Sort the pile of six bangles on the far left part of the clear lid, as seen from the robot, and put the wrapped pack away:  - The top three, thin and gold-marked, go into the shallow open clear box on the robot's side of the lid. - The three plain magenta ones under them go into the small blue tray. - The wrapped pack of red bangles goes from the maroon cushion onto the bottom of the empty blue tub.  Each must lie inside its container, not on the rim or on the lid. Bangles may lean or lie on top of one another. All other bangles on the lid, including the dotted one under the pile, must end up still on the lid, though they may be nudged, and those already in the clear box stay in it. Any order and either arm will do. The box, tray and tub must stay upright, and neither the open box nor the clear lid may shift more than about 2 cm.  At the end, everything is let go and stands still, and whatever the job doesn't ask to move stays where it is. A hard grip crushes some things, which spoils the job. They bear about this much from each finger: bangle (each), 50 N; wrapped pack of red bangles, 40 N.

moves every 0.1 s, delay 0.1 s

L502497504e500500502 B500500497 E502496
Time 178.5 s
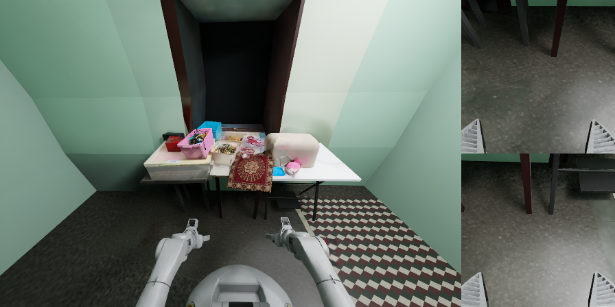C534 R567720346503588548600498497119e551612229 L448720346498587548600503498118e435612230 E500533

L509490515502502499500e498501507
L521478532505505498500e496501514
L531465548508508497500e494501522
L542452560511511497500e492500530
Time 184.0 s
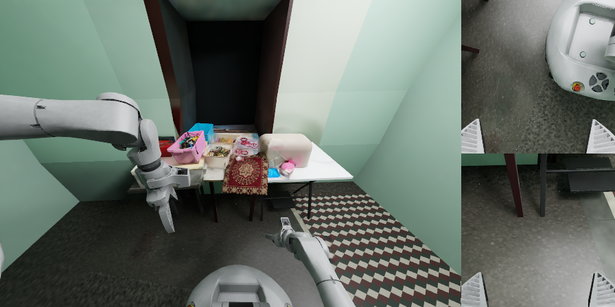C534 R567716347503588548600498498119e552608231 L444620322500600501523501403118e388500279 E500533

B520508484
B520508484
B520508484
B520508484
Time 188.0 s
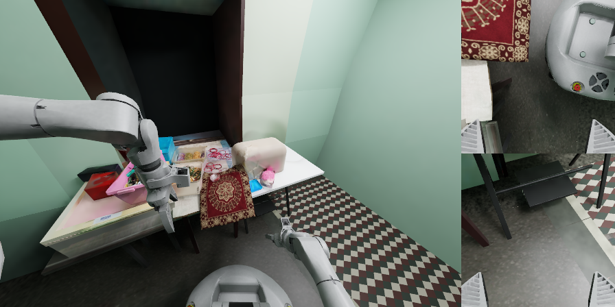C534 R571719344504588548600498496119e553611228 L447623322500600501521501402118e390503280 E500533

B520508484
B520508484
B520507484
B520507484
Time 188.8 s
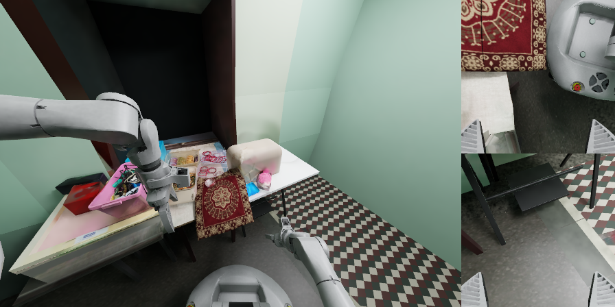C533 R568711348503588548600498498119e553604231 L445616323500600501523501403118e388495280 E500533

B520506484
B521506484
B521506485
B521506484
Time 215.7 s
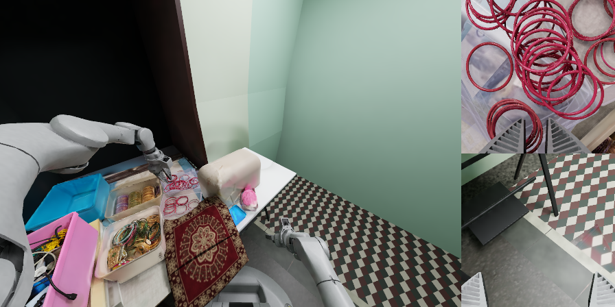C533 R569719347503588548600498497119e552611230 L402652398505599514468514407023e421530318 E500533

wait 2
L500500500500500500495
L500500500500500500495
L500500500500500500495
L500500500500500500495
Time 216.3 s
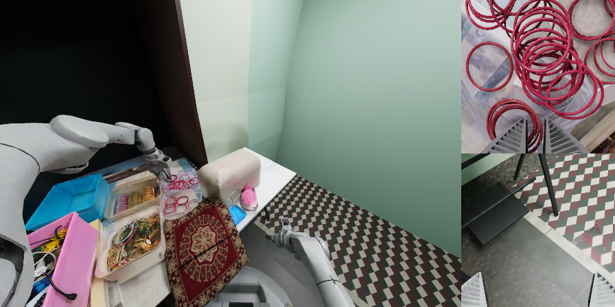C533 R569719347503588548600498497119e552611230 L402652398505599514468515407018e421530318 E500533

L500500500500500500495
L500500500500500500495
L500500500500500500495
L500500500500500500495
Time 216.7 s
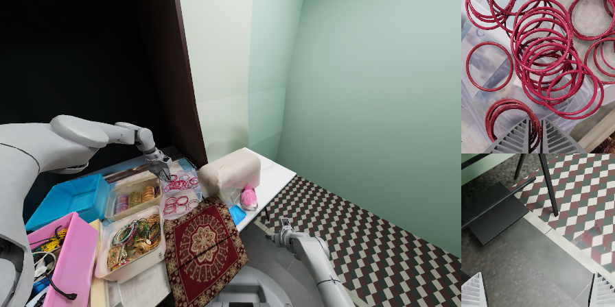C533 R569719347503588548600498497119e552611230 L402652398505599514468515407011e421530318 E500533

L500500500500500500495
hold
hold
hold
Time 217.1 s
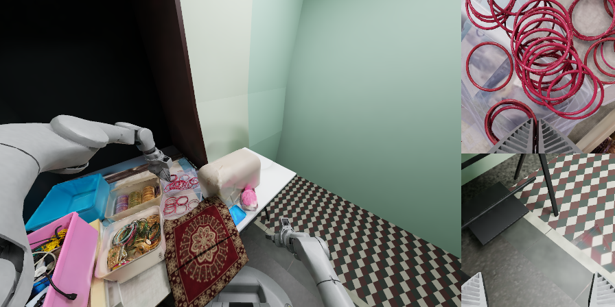C533 R569719347503588548600498497119e552611230 L402652398505599514468515407003e421529318 E500533

hold
hold
hold
hold
hold
L500500500500500500496
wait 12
L500494500
L500488500
L498484500
L496486500
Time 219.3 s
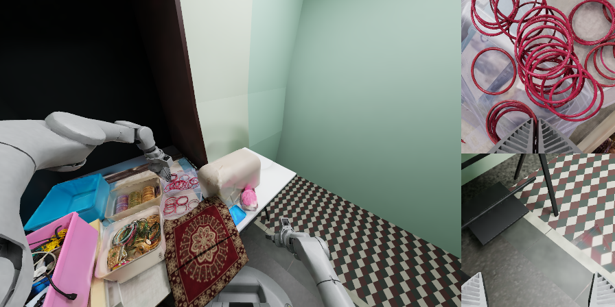C533 R569719347503588548600498497119e552611230 L404649398506599514467515407002e421527317 E500533

L495486499
L495485499
L495484500
L495487499
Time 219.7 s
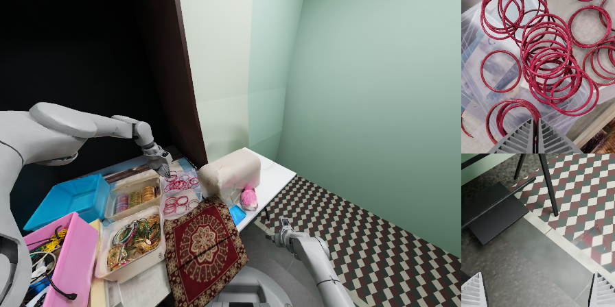C533 R569719347503588548600498497119e552611230 L404644398506599514467515407002e419523316 E500533

L495493499
L495497499
L495499498
L496499499
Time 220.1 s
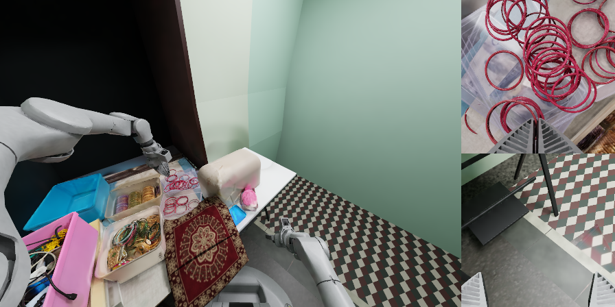C533 R569719347503588548600498497119e552611230 L404641398506599514467515407002e419521316 E500533

L495500499
L495500499
L497500499
L498501499
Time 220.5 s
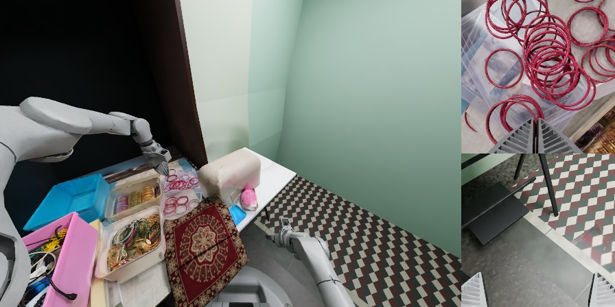C533 R569719347503588548600498497119e552611230 L403641398506599514467515407002e418520316 E500533

hold
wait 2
L503500499e501499500
L513500497499503500498e503494500
L531497498499507500498e505487500
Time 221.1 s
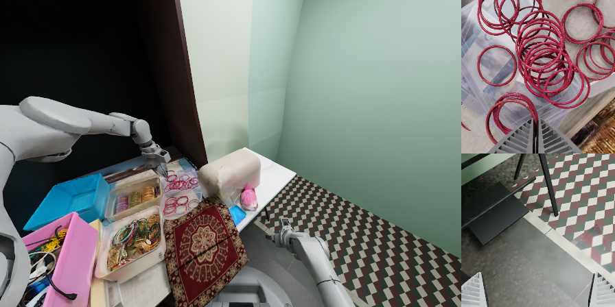C533 R569719347503588548600498497119e552611230 L402642397505599512467513407002e419519316 E500533

L540498492498510500498e507480499
L542498484497511501498e508474498
L542498476497511502498e509469496
L538497468496511502498e509466494
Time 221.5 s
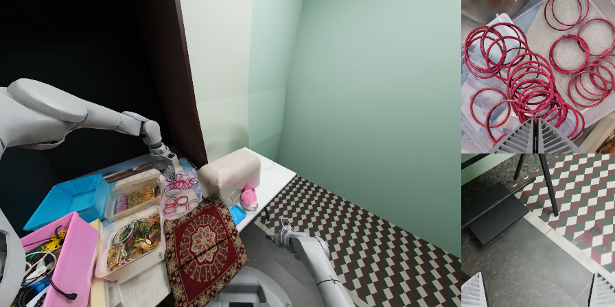C533 R569719347503588548600498497119e552611230 L416643389504600507455508411002e421512315 E500533

L531496461496510502498e509466492
L523496458496509503498e508467490
L517495457496507503498e508469490
L510496461497506502498e507474490
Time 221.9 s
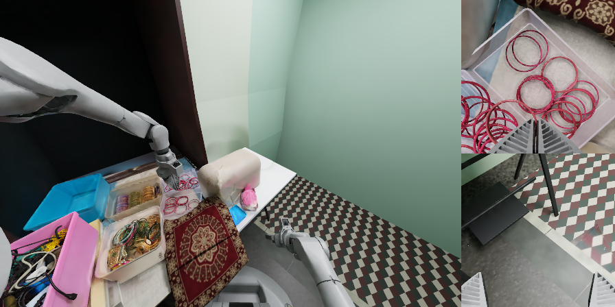C533 R569719347503588548600498497119e552611230 L425644371500600499444499417002e424500312 E500533

L506496470498504502498e505480491
L505495483e503487494
L503497495e502494497
L502498501
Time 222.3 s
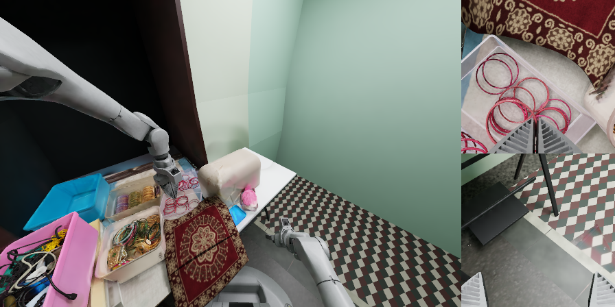C533 R569719347503588548600498497119e552611230 L426643359497600495440495420002e425493309 E500533

L502499502
L501499502
L501499502
L502499502
hold
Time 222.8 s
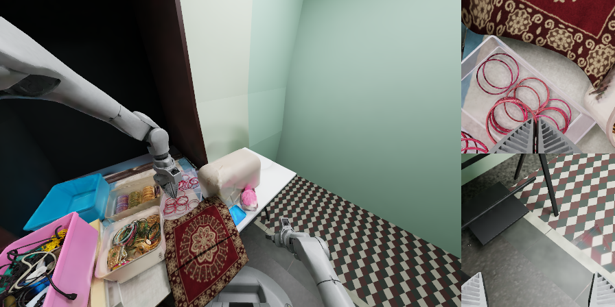C533 R569719347503588548600498497119e552611230 L426643359497600496440495420002e425492309 E500533

hold
hold
L500506500
L500512500
L500516499e487515502
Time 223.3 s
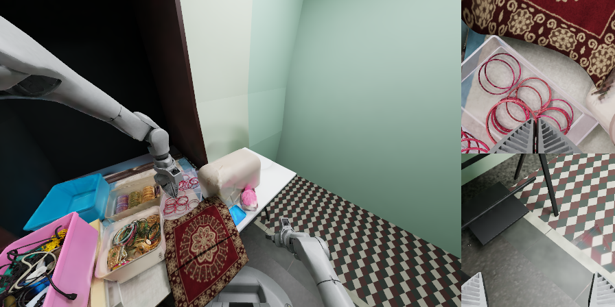C533 R569719347503588548600498497119e552611230 L426644360498600496440496420002e425493309 E500533

L500513500e482515500
L496515495
L497516495
L499516498e487517501
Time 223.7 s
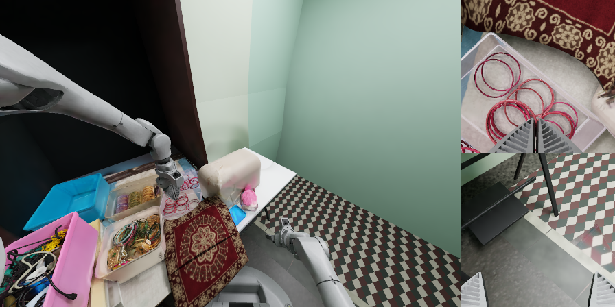C533 R569719347503588548600498497119e552611230 L427649360498600496440496420002e421498310 E500533

L499516500e484519500
L496519495
L496515495
L498513498
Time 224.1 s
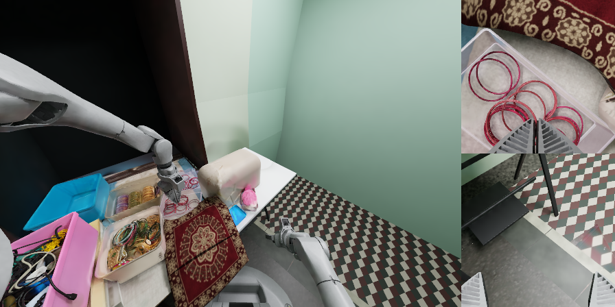C533 R569719347503588548600498497119e552611230 L427655360498600496440496420002e417503311 E500533

L499514500e490516500
L499516499e489518500
L495514493
L496507495498500500514
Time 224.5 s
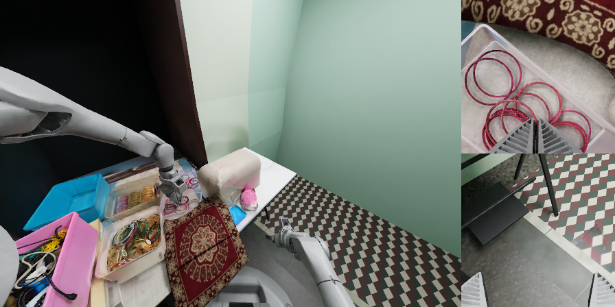C533 R569719347503588548600498497119e552611230 L427660360498600497440496420002e415508311 E500533

L498501499499500500510
L500501498499500500507
L500500498
L500500498
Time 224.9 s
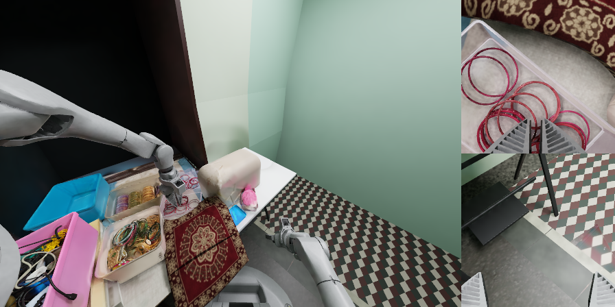C533 R569719347503588548600498497119e552611230 L426661360498600496440496420010e415509311 E500533

hold
L501494499
L500488499
L501485500
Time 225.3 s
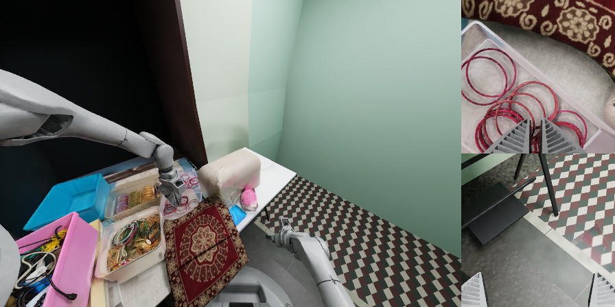C533 R569719347503588548600498497119e552611230 L426659360497600496440495420010e415508311 E500533

L501484500e490493491
L500484500e489494490
L498487501
L498487501501500501512
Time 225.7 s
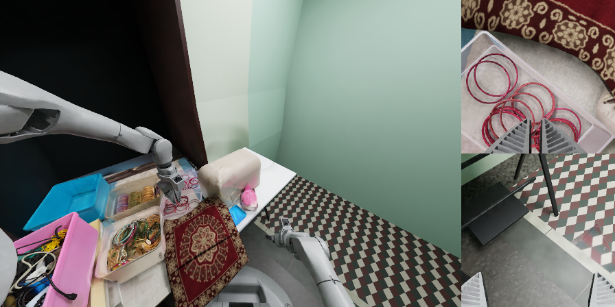C533 R569719347503588548600498497119e552611230 L427654359498600495440495420010e412505308 E500533

L499485502501500501512
L498484502500500500507
L497484502
L499484501
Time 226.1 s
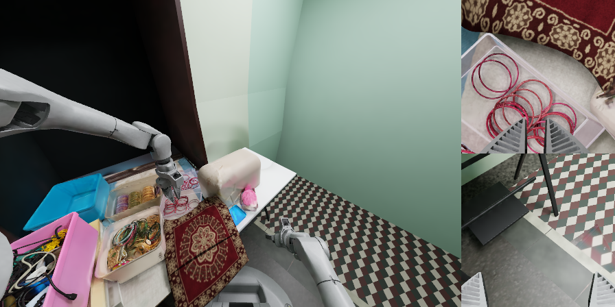C533 R569719347503588548600498497119e552611230 L426648359497600495440495421020e411502306 E500533

L500486500e492495492
L501493500e493498494
hold
L498500500
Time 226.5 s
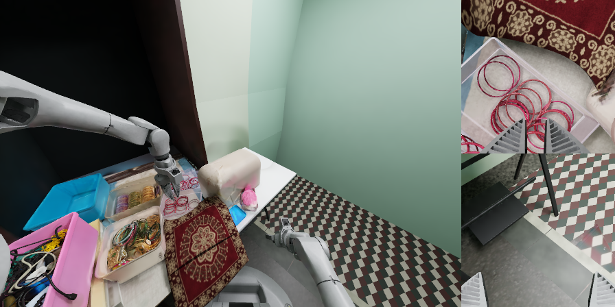C533 R569719347503588548600498497119e552611230 L427644359498600495439495421020e409501304 E500533

L498500500
L498500501
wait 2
L498499503501499500500e500500500
L496500512502499499500e500503502
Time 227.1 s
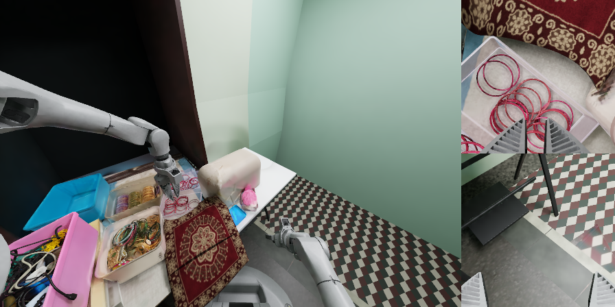C533 R569719347503588548600498497119e552611230 L426644359498600495440495420020e409501305 E500533

L494500523503498498500e501508505
L492501531504498497500e502512507
L487502536505497496500e503516509
L484502540506497495500e504519510
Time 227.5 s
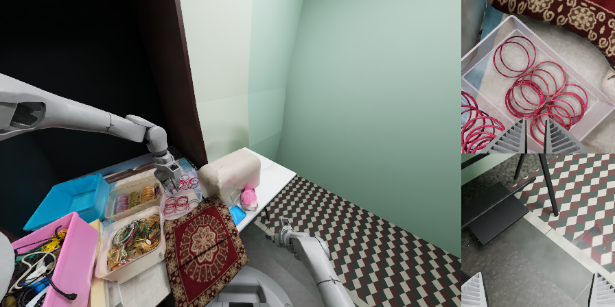C533 R569719347503588548600498497119e552611230 L423643370501600501442501418020e409504306 E500533

L482501541506496495500e504521511
L479501539506496495500e504523511
L476501535506496495500e504524510
L475500530506496495500e504524509
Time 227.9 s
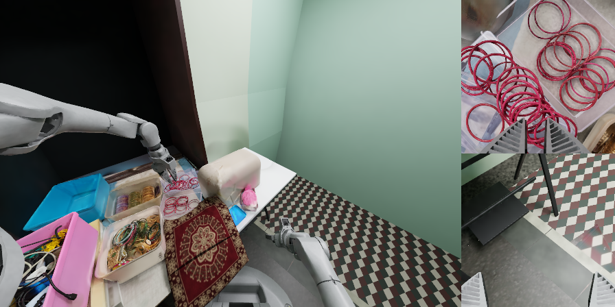C533 R569719347503588548600498497119e552611230 L415642388507599510447512416020e411512310 E500533

L476500525506496496500e504522507
L477500520505497497500e503520506
L481500515505497497500e503518505
L483504505503498498500e502513503
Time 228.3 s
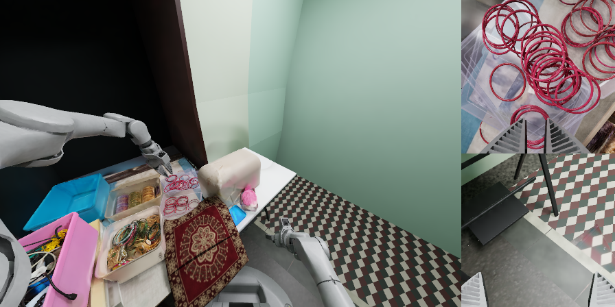C533 R569719347503588548600498497119e552611230 L405641399511598519453522414020e412520312 E500533

L494499505e501508502
L501499503e501504501
L501503499
L501502499
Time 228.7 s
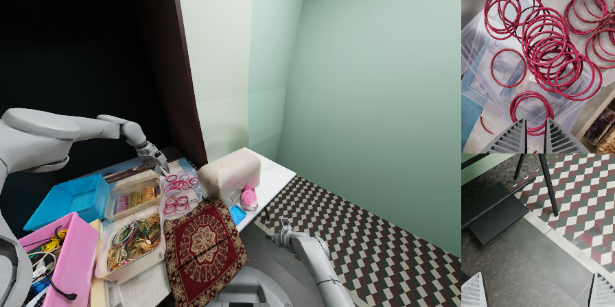C533 R569719347503588548600498497119e552611230 L401641401512597522455525414020e413523313 E500533

L502501499
L503500499
L504500500
L502499500
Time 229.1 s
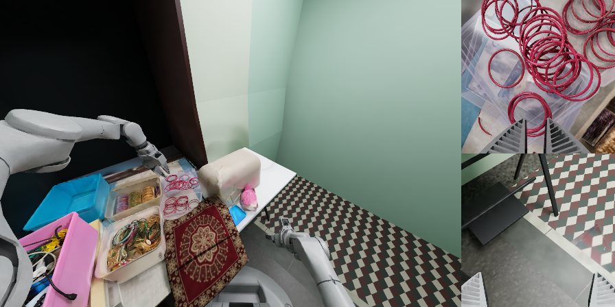C533 R569719347503588548600498497119e552611230 L401641401512597521455525414021e413523313 E500533

hold
hold
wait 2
L500505499499496501500
L500510499497493501500
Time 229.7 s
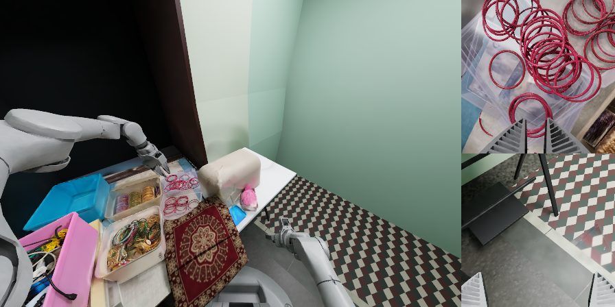C533 R569719347503588548600498497119e552611230 L402642400512597521455524414021e413523313 E500533

L499509500497492501500
L499511499498494502500
L500510499498495501500
L500508501499496500500
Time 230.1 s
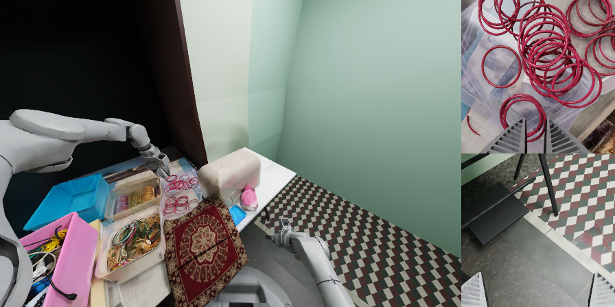C533 R569719347503588548600498497119e552611230 L402645400509598519462521410021e414524314 E500533

L499509500499496501500
L500508499499496501500
L501507500499497500500
L500506500499497500500
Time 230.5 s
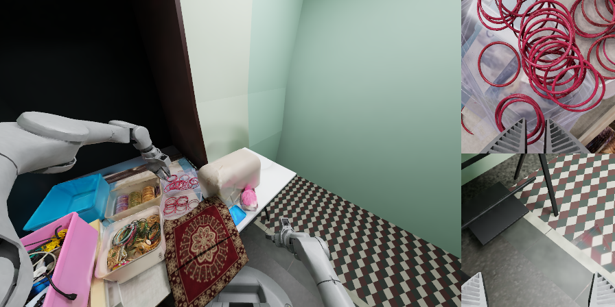C533 R569719347503588548600498497119e552611230 L401648400507598518467519408021e415525314 E500533

L500505499
L500504500
L501505500
L501505500
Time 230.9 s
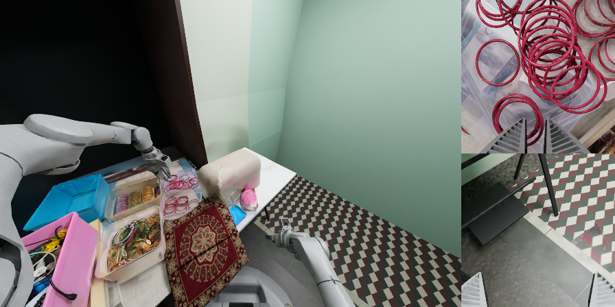C533 R569719347503588548600498497119e552611230 L401650399506598517468518407021e416527315 E500533

L501504501
L501503502
L501503503
L501503503
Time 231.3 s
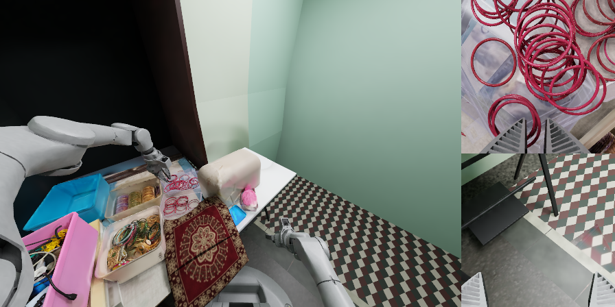C533 R569719347503588548600498497119e552611230 L401651399506598517469518407021e416528315 E500533

L502504501
L502503500
L502503501
L502503501
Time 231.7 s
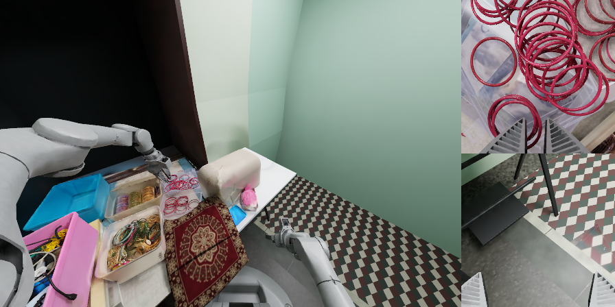C533 R569719347503588548600498497119e552611230 L401652399506598517469518407021e417529316 E500533

L501503501
L501503502
L502503502
L503503502
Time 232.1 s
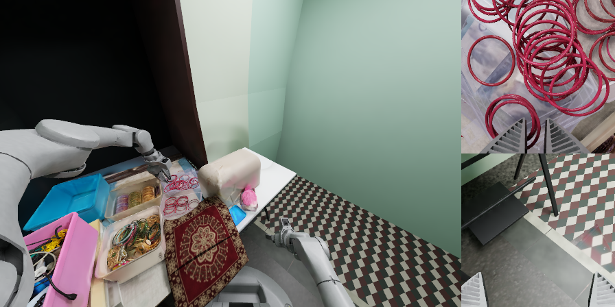C533 R569719347503588548600498497119e552611230 L401653399506598517469518407021e417530316 E500533

L502502502
L502502502
L502501502
L503500501
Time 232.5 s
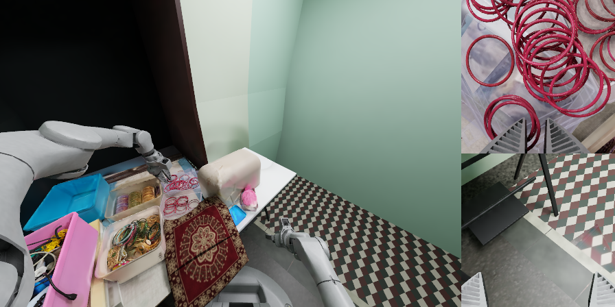C533 R569719347503588548600498497119e552611230 L401654399506598517469518407021e418531316 E500533

L502500501
hold
hold
hold
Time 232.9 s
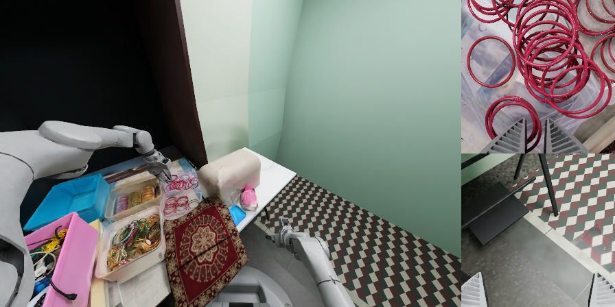C533 R569719347503588548600498497119e552611230 L401654400506598517468518407021e417530316 E500533

hold
L501500500500500500495
L501500500500500500495
L500500500500500500495
L499500501500500501495
